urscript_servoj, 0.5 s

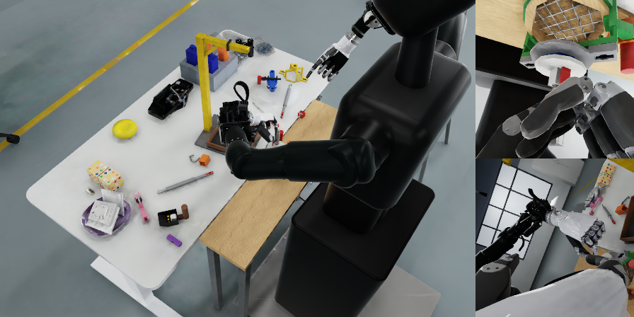R joints 71 -74 -2 104 24 6 -33, 340 -203 282, 22 97 -4, 37 -13 -92, 76, tips -14 98 193, -13 194 199, -26 128 150, -48 134 143, -69 139 137. L joints -64 12 -11 -57 106 -29 -35, 321 6 132, -76 -23 -60, 40 -91 -15, 11, tips 57 139 190, 60 173 199, 60 135 146, 80 139 136, 101 145 128. Camera -145 775 1143, 40 -48 -78, -77 -64 0
servoj([1.2360, -1.2981, -0.0372, 1.8161, 0.4110, 0.1085, -0.5777]) # right
rq_move(54) # right
set_thumb([-0.014, 0.098, 0.193]) # right
set_index([-0.013, 0.194, 0.199]) # right
set_middle([-0.026, 0.128, 0.150]) # right
set_ring([-0.048, 0.134, 0.143]) # right
set_little([-0.069, 0.139, 0.137]) # right
servoj([-1.1088, 0.2136, -0.1915, -0.9997, 1.8539, -0.4994, -0.6167]) # left
rq_move(226) # left
set_thumb([0.057, 0.139, 0.190]) # left
set_index([0.060, 0.173, 0.199]) # left
set_middle([0.060, 0.135, 0.146]) # left
set_ring([0.080, 0.139, 0.136]) # left
set_little([0.101, 0.145, 0.128]) # left

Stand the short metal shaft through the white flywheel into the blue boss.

rq_move(47) # right
servoj([-1.1086, 0.2134, -0.1915, -0.9956, 1.8559, -0.4968, -0.6167]) # left
rq_move(193) # left
set_thumb([0.057, 0.136, 0.190]) # left
set_index([0.060, 0.176, 0.200]) # left
